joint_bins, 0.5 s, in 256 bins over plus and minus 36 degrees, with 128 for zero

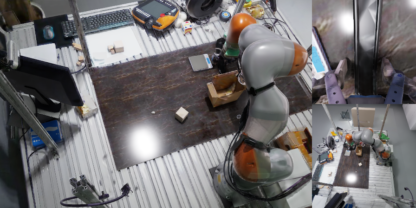R joints -19 54 -1 -70 1 49 0, 658 -236 14, 12 -4 -99, -32 -95 0, 58. Camera -88 536 1349, 40 -20 -89, -32 -94 7

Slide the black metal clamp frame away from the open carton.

128 128 128 128 128 127 128 57
